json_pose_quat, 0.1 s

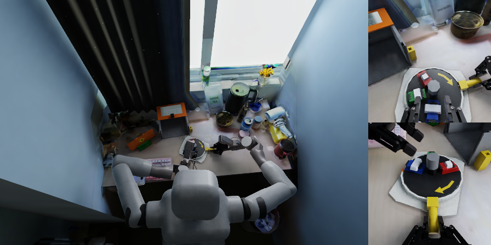R 429 -162 20, 13 80 -58, 99 -16 0, 16. L 410 -25 92, 77 -31 -56, -37 -93 0, 43. Camera -105 27 1335, 50 -1 -87, -5 -100 -2
{"right": {"position": [0.429, -0.162, 0.020], "rotation": [0.296, -0.676, -0.578, -0.347], "gripper": 0.016}, "left": {"position": [0.410, -0.025, 0.092], "rotation": [0.090, 0.867, -0.166, 0.462], "gripper": 0.043}}

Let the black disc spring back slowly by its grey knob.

{"right": {"rotation": [0.297, -0.676, -0.578, -0.348], "gripper": 0.000}, "left": {"position": [0.426, -0.036, 0.084], "rotation": [0.089, 0.833, -0.132, 0.529], "gripper": 0.044}}
